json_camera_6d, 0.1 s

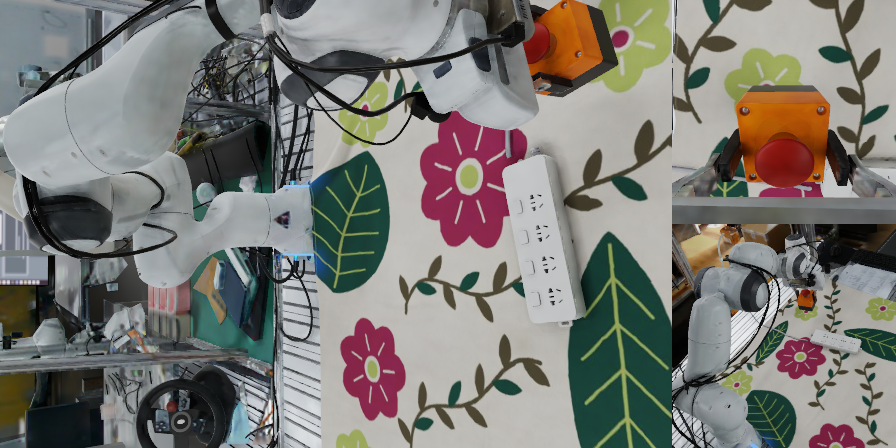R 243 -194 637, 83 1 55, 15 96 -24, 72. Camera 673, -83 0 -56
{"arm": {"position": [0.243, -0.194, 0.637], "rotation": [0.532, -0.284, -0.798, 0.149, 0.959, -0.242], "gripper": 0.072}}

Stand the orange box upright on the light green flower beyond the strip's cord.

{"arm": {"position": [0.281, -0.227, 0.638], "rotation": [0.534, -0.301, -0.790, 0.169, 0.954, -0.250], "gripper": 0.060}}
